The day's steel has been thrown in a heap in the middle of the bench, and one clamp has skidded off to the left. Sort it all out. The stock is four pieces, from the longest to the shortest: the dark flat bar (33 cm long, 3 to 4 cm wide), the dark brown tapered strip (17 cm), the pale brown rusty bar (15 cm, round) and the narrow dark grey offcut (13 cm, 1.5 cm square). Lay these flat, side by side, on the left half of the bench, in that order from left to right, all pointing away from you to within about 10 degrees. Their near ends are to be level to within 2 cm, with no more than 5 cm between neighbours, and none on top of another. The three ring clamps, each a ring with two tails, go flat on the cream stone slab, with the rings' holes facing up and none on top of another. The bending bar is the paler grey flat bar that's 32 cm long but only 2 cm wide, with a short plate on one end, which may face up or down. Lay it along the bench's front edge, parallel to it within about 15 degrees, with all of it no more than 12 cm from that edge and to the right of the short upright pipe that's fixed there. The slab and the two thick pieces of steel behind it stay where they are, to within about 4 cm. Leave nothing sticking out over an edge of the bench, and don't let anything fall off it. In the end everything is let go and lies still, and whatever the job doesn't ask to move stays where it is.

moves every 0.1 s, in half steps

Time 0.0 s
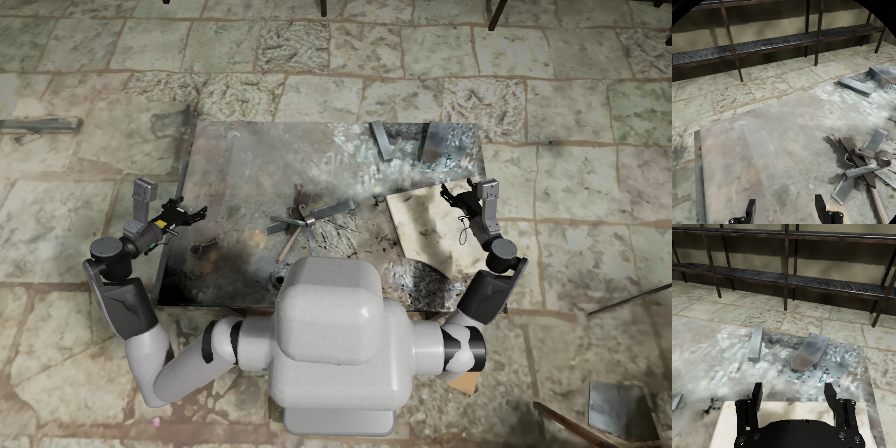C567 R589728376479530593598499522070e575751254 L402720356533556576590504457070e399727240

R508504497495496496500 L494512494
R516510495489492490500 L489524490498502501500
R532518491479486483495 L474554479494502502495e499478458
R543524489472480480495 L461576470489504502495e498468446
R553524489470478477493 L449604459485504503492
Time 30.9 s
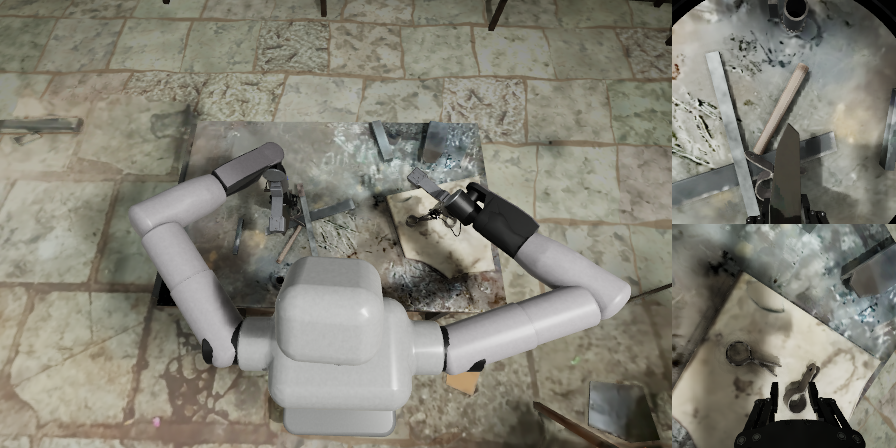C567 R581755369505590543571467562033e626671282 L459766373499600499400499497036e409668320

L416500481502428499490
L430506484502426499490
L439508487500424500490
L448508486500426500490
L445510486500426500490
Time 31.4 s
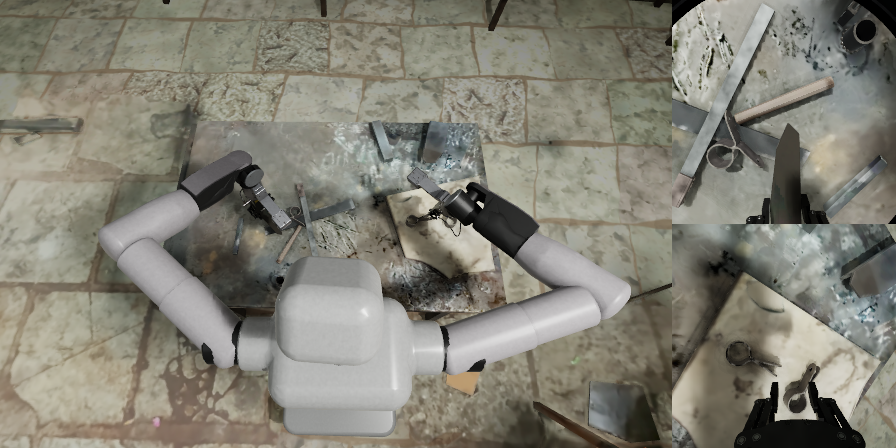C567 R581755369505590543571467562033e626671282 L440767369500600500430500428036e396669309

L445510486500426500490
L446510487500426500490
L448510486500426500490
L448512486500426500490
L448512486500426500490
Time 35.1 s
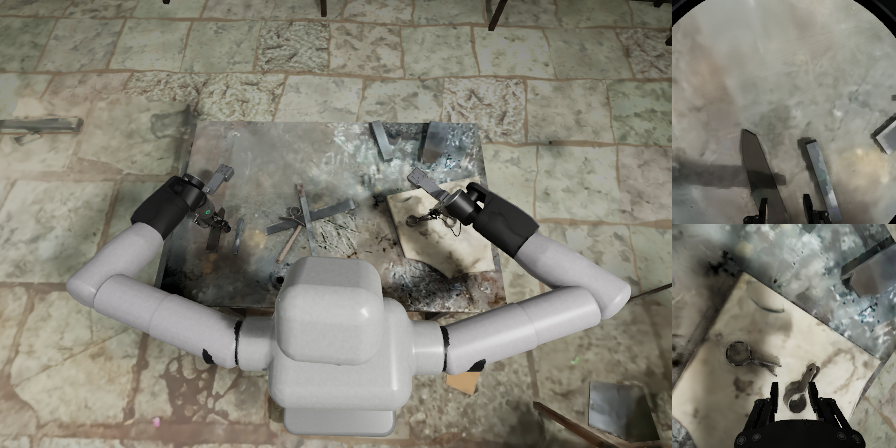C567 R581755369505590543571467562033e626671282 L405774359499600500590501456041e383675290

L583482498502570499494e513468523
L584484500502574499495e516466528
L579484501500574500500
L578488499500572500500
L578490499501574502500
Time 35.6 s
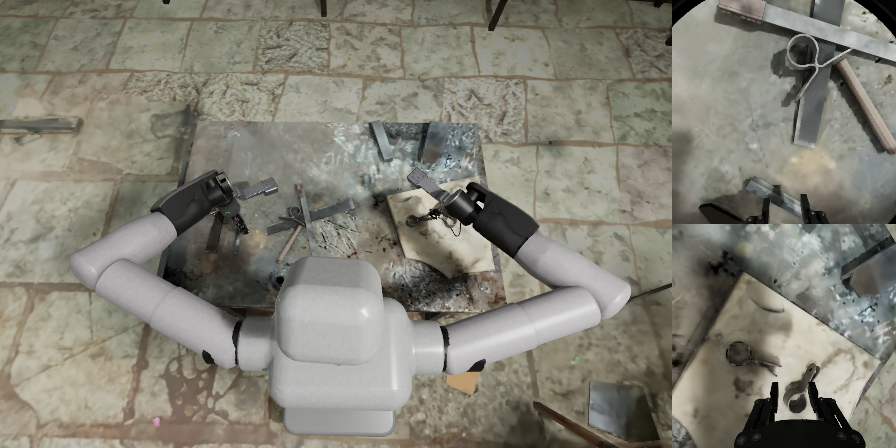C567 R581755369505590543571467562033e626671282 L426771359500600502543501410035e388668297

L578490499501574502500e518498531
L578490499501574502500e517510530
L585494494499572498500
L583494496498574501500
L578494499499574503500
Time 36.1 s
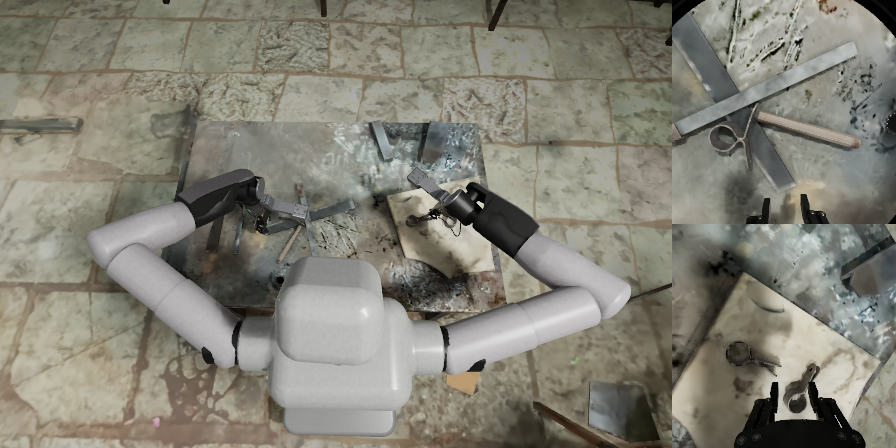C567 R581755369505590543571467562033e626671282 L446769359500600502475502403035e395665306

L577494500499572503500e532506538
L575492498499572503500e531510537
L582494497500572500500
L581494499501574502500
L578494499499574503500
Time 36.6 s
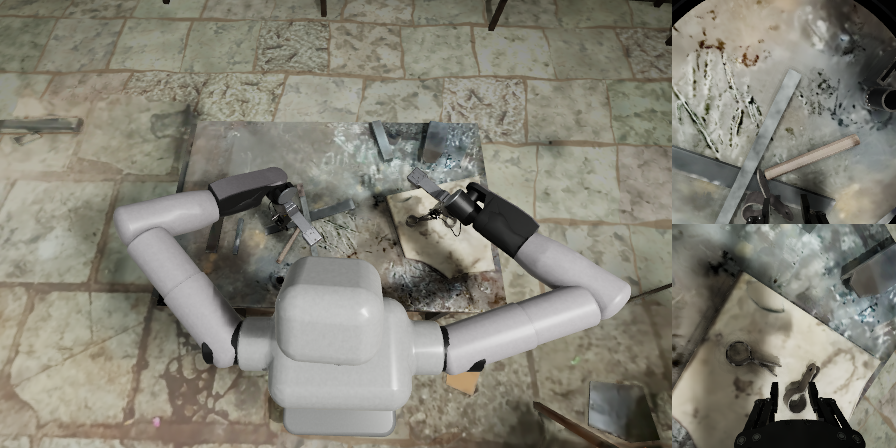C567 R581755369505590543571467562033e626671282 L466767359499600503419502441035e405664316

L571494499499566503500
L565494500499560503500
L546496501501542502500
L530498502501524502500
L512500500500512500500
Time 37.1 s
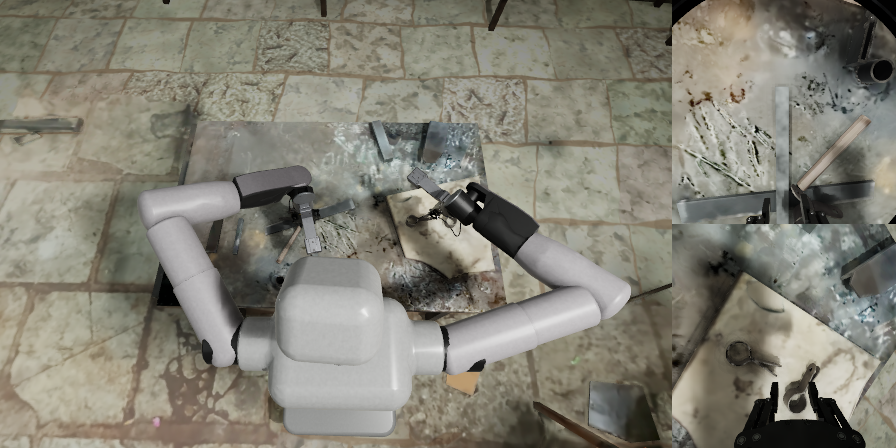C567 R581755369505590543571467562033e626671282 L478766359499600504403500477035e415663322

L504500499
hold
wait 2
L501516494
L502534492
L499556491
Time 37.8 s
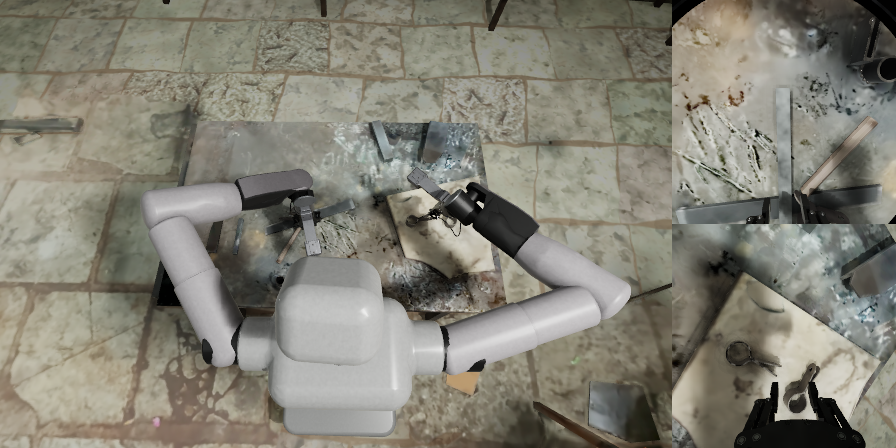C567 R581755369505590543571467562033e626671282 L478771359500600504402501478035e415665323

L500568493
L499558496
L498544497
L498528501
L498518501e498522501
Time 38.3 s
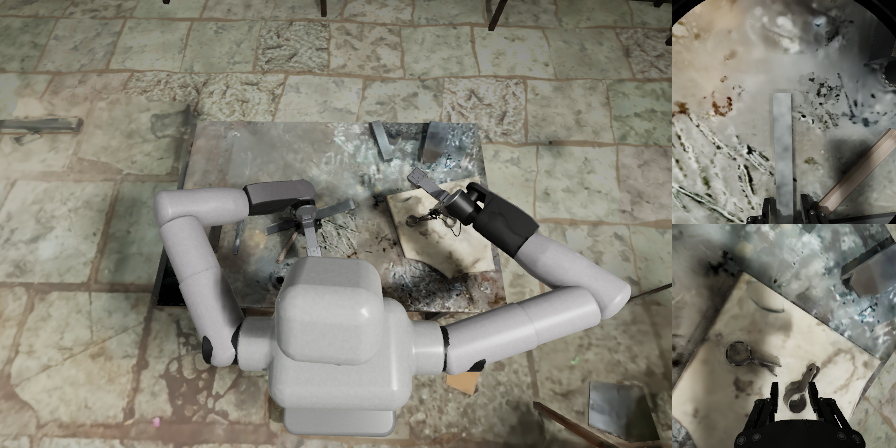C567 R581755369505590543571467562033e626671282 L478782358499600504402500479035e418671326

L501510502500500500472e496518501
L500506500500498500472
L498502501500500500484
L498500501500500500489
L498500501500500500489
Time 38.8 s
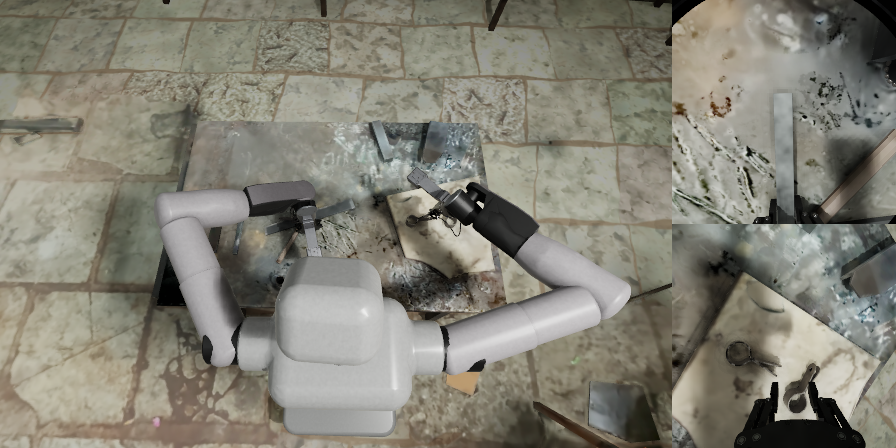C567 R581755369505590543571467562033e626671282 L478783358499600504402500479020e417672326

L498500501500498500489
L498490501
L498480501
L502458503
L505442504
L503448505
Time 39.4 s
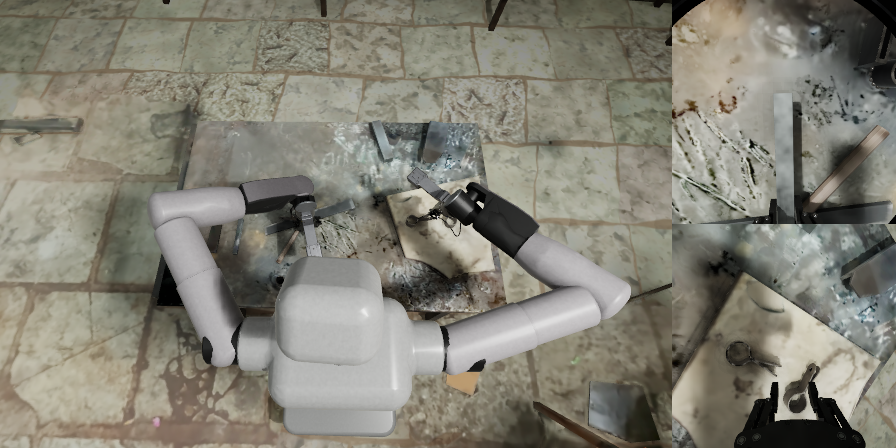C567 R581755369505590543571467562033e626671282 L478776358499600503403500478020e416669324

L503462505
L502480503
L502490503
L501496502
L503496501
L503496501
L503496501
hold
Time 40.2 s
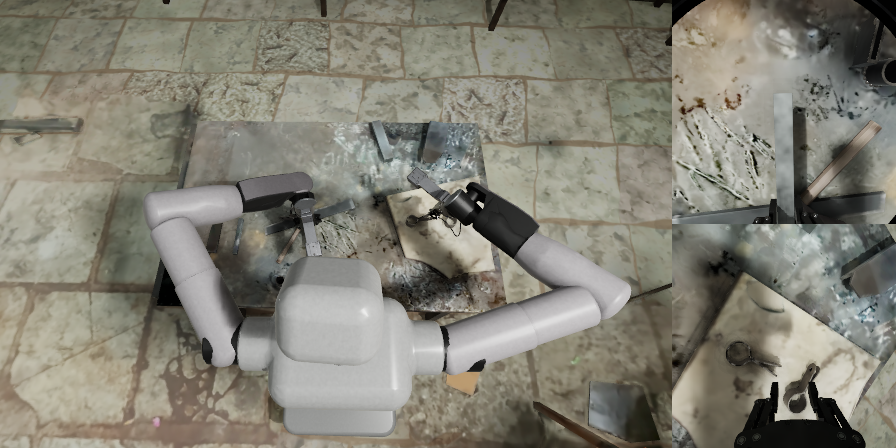C567 R581755369505590543571467562033e626671282 L478772358499600504403500478020e415667323

hold
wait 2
L510498489500496500490
L519498478500492500490
L544496454499480498490
L560496434499470498490
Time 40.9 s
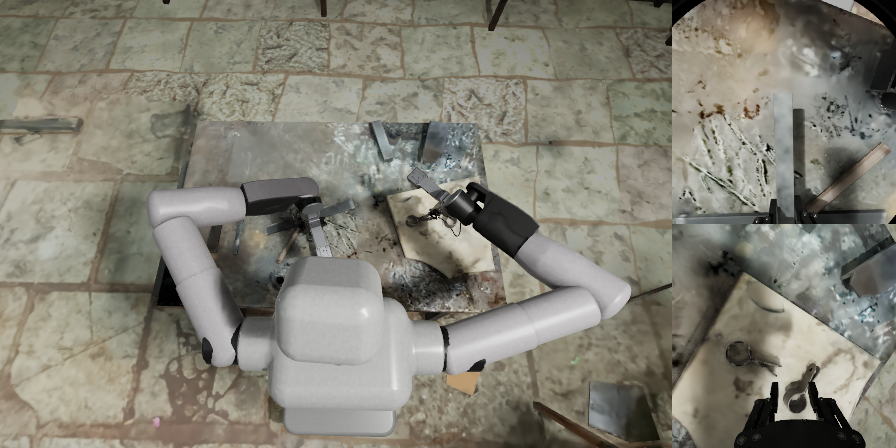C567 R581755369505590543571467562033e626671282 L484771352499600504406501465020e417668325

L577500413497456499490
L583506405496442498490
L581510408498438497490
L574514416498436497490
L572514417496436498490
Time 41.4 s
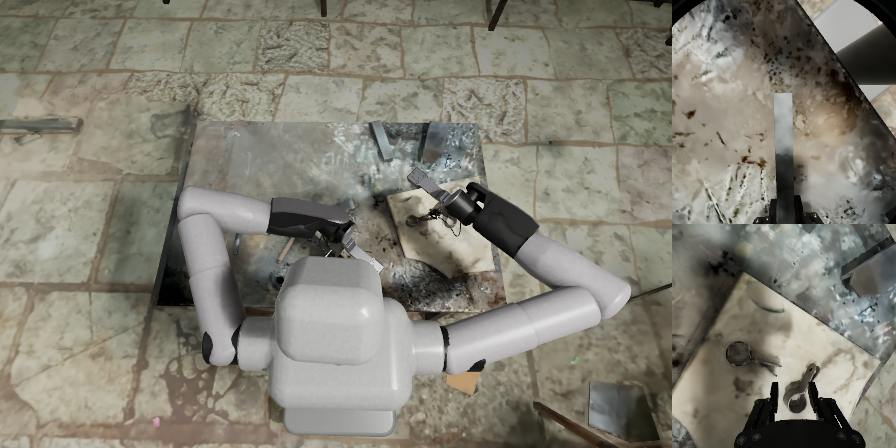C567 R581755369505590543571467562033e626671282 L503772331499600503442502419020e428676330

L573516414496436498490
L574516416495438496490
L568516424501426502490e611478516
L556526432503424508490e616480512
L546536432503424512490e624478507
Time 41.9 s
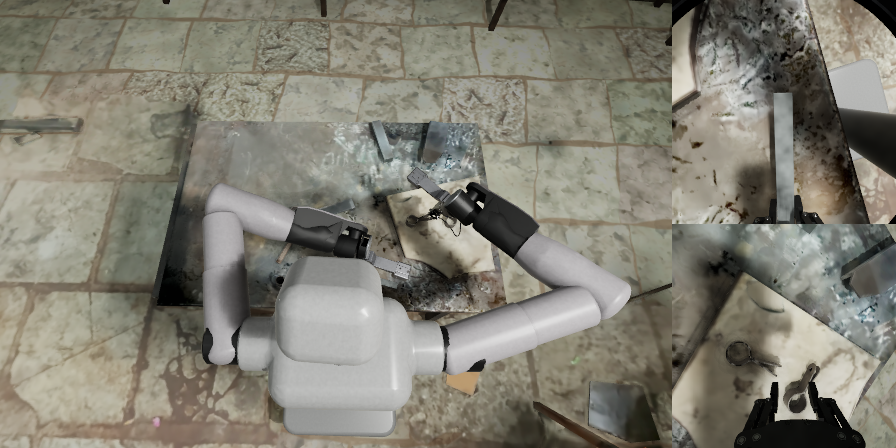C567 R581755369505590543571467562033e626671282 L519775317507600497473499404020e441679333

L525548447504438514490e610486504
L505556468507452517490e589498501
L490552485507468517490e565502500
L491536497504488509490e535502499
L497514502502498503514
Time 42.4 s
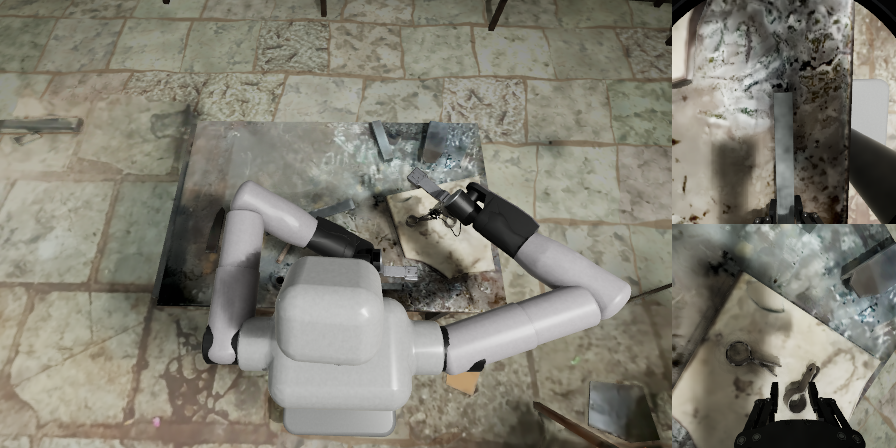C567 R581755369505590543571467562033e626671282 L521783311500600500497500400021e454678333

L498504501501500502512
L498502501500500500509
hold
hold
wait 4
L500484500
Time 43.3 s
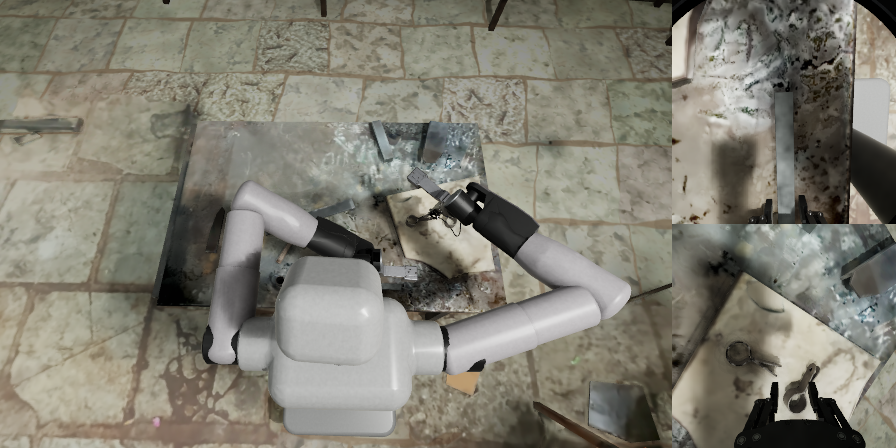C567 R581755369505590543571467562033e626671282 L521783311500600500497500400030e454678333

L500468500
L490460511502512499500
L477460520502524499500
L456468531500542500500e453448495
L441476541500558500500e461406485
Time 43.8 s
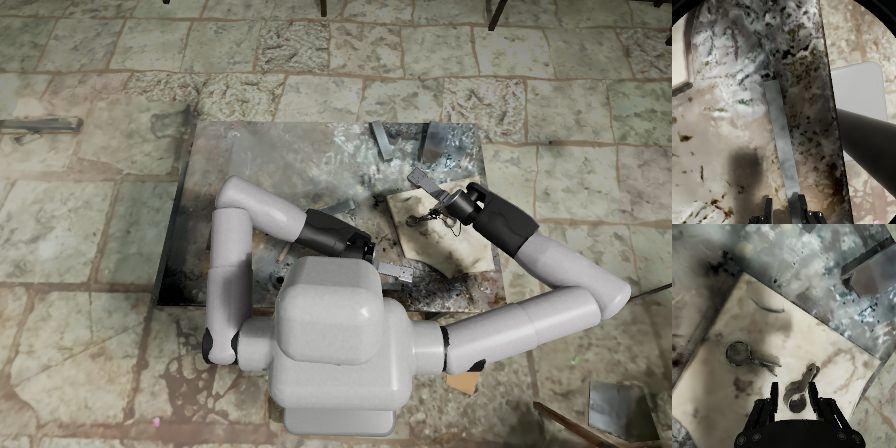C567 R581755369505590543571467562033e626671282 L516776315502600499475500403030e447670332

L418478554502572503500e461382473
L402476562503582505500e455384465
L393478566503586505500e448400460
L393480563502582506500e441428462
L404482561503572505500
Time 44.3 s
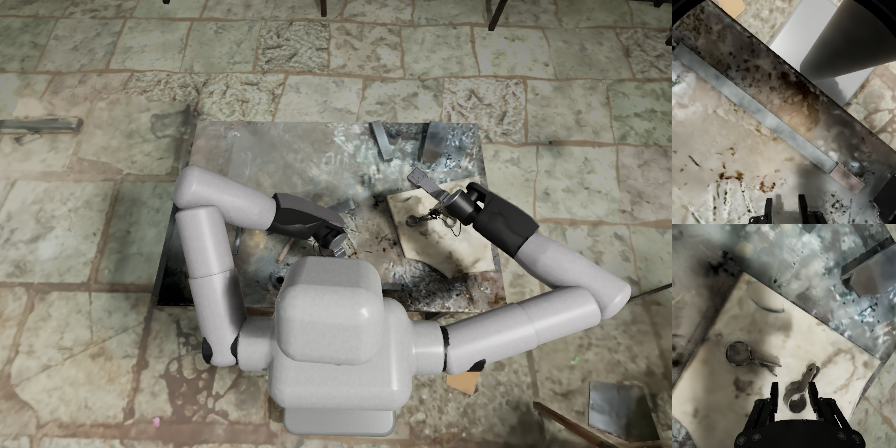C567 R581755369505590543571467562033e626671282 L495772328501600499417500444030e435650325

L418484557503570501500
L418486557501568502500e421506478
L419488556501566502500e409530481
L429490552499566498500
L426490551500568500500
